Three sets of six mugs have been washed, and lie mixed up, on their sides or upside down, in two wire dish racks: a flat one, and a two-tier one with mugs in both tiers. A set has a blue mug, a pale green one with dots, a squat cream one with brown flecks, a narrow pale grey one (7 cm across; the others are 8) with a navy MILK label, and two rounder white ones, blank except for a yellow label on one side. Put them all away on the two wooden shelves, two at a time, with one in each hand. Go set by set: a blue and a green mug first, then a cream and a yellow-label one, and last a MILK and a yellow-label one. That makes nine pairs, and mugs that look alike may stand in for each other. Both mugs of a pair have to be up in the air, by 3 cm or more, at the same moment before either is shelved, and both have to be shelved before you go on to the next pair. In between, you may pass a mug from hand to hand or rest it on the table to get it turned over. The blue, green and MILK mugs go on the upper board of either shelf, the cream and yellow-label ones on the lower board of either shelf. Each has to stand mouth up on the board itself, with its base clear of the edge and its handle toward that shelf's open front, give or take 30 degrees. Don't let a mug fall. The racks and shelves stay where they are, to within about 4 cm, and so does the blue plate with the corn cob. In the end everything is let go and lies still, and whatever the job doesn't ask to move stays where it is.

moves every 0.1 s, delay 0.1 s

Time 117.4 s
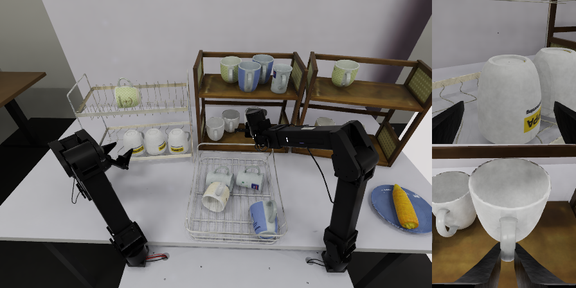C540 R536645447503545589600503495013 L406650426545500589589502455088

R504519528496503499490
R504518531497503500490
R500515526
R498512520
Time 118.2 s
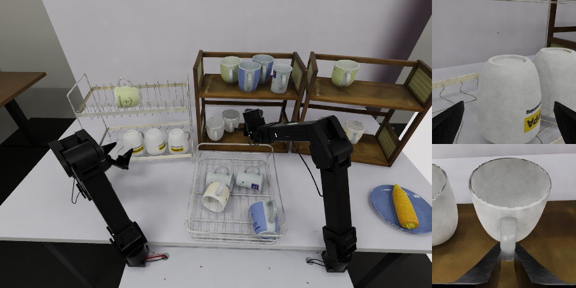C540 R538656462509549587599500490013 L406650426545500589589502455088

R498504502
R499503501
R499502500500499501522
R498502500500499501522
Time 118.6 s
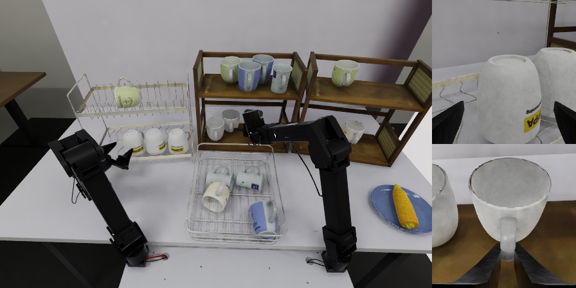C540 R538657463508547588599501490015 L406650426545500589589502455088

R499504498498498500516
R500510496496498499500
R499509497496498499500
R499506498
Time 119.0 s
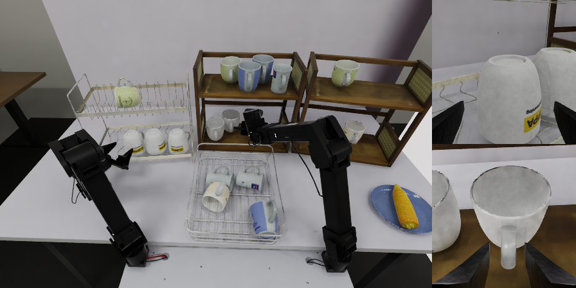C540 R538656463507547588600502490034 L406650426545500589589502455088

R499504499
R499502500
hold
hold
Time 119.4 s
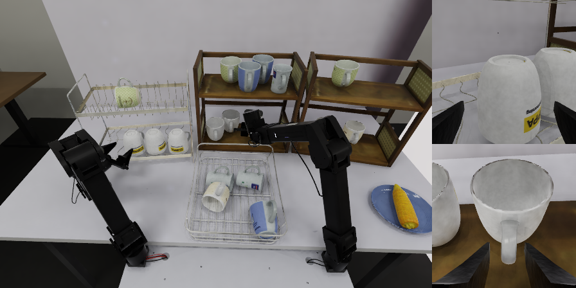C540 R538657463507548587600502491034 L406650426545500589589502455088

hold
hold
R499494488
R499488477
R496478463500501503505
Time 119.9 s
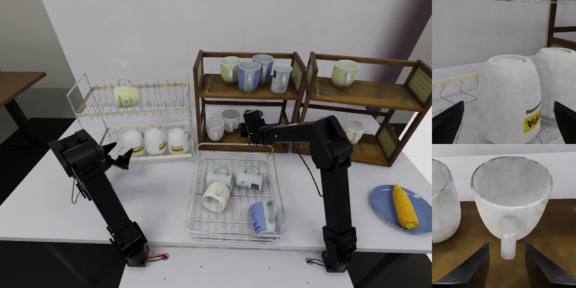C540 R537656460506549587600501492034 L406650426545500589589502455088

R496473455499502506505
R499475455494505518500
R503479459488508529500
R507488465483512536500
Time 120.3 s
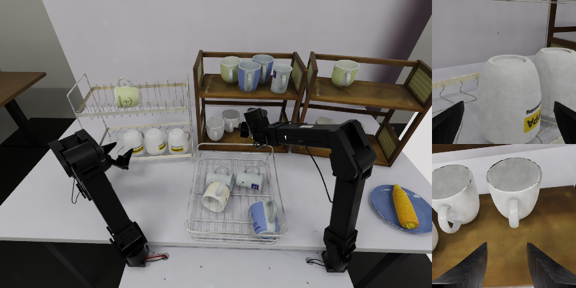C540 R535645444500552585598516490038 L406650426545500589589502455088

R509495469479514537500
R511504471476517535500
R511509471474519534500
R509511471473521531500
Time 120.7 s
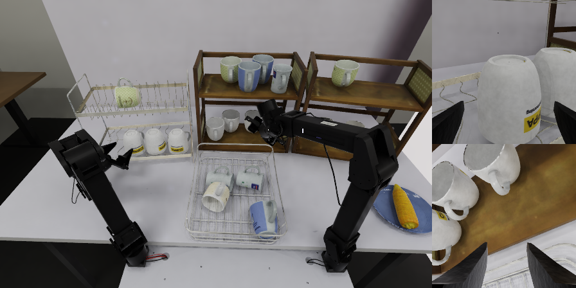C540 R539643434487570570578551464038 L406650426545500589589502455088

R506510470472522530500
R503505469471523528500
R501501468470524527500
R499497468470525525500
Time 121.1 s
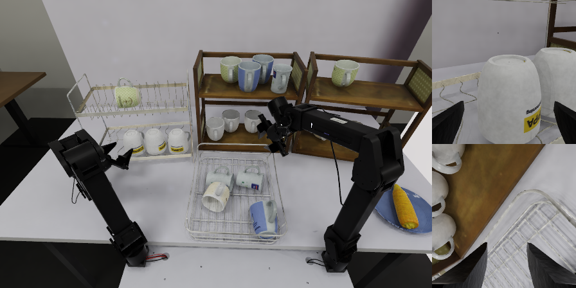C540 R541646423474584548542555427038 L406650426545500589589502455088

R496496468469525524500
R495495468467525521500
R494495467465525520500
R494499466463524516500
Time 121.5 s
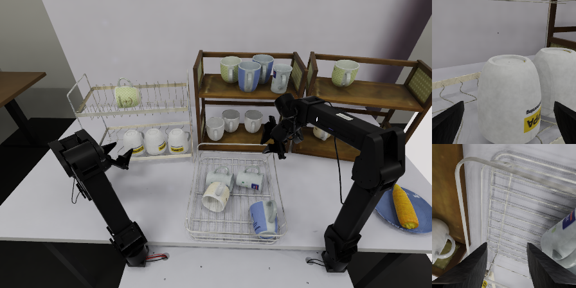C540 R540644413458588524502527404038 L406650426545500589589502455088

R494501465462524514500
R495503468464521510500
R495503471467519507500
R498502481479511503500
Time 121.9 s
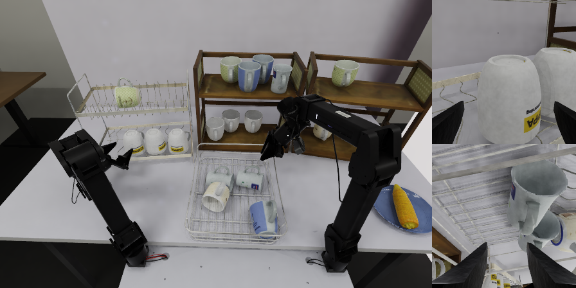C540 R537644403446584499474483405038 L406650426545500589589502455088

R500500490490505501500
R501500495496502500500
R501499496
R501499496
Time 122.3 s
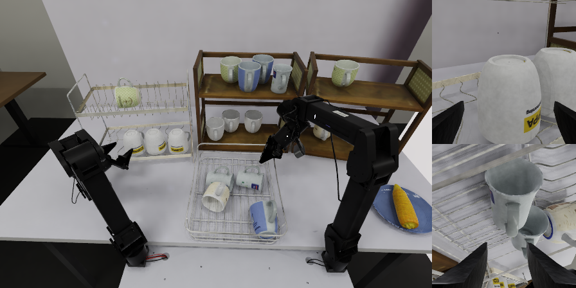C540 R536645400444583493469471409038 L406650426545500589589502455088

R501500496
R501500497
R501500498
hold
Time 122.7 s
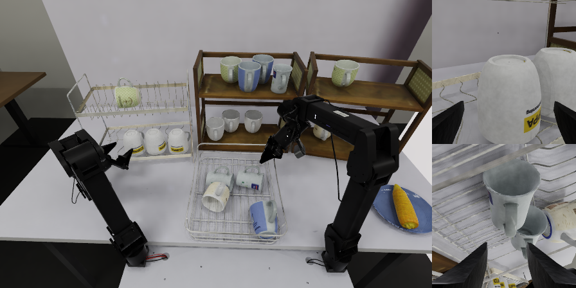C540 R537645400444583492468470410038 L406650426545500589589502455088

hold
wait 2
R492507498500501499500 L505499508
R484513497499502498500 L509498517501500498500
R483516499 L510499522
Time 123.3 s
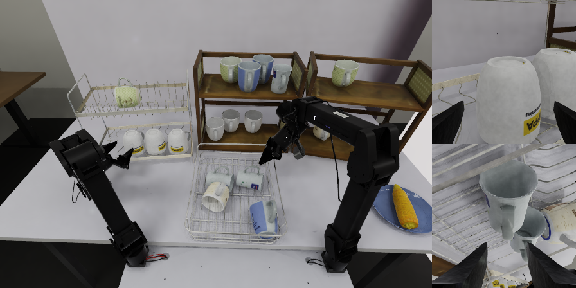C540 R535646399445583491467469411038 L408650428546499589589502454088

R488518501 L508500522
R492515502 L505501519
R493511502 L504502517
R496506503 L503503514
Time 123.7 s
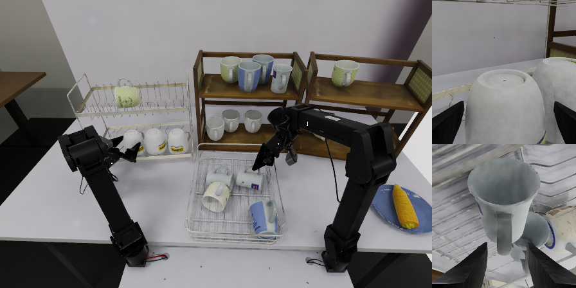C540 R530652398445583491466468411038 L412649435547498588588503453088

R498503502 L503502512
R500502502501500499462 L500503508
R500502501501500499462 L498503504
R500502501501500500477 L498503501
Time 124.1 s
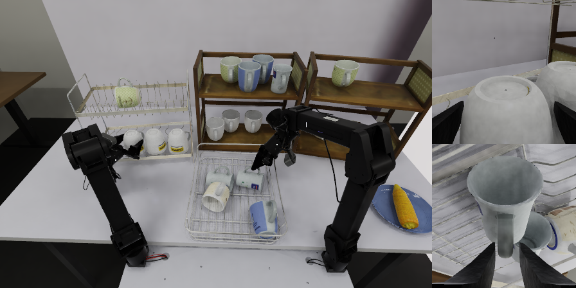C540 R530653398445583492466469411018 L414649439547498588588502453088

R500501501501500500488 L498502501
R500501501501500500488 L498502501
R500501501500500499488 L499502501
L499502500499500499460
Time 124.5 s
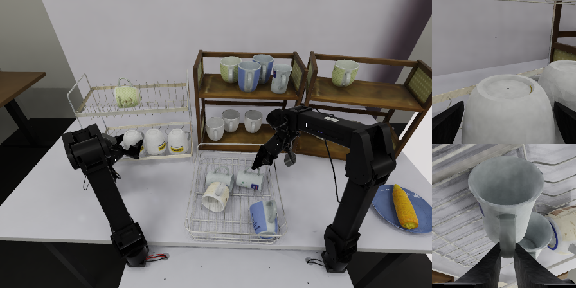C540 R530653398445583492466469411013 L413649439546498589589502454088

L499501500499500500460
L500500500500500500460
L500500500500500500460
L500500500500500500460
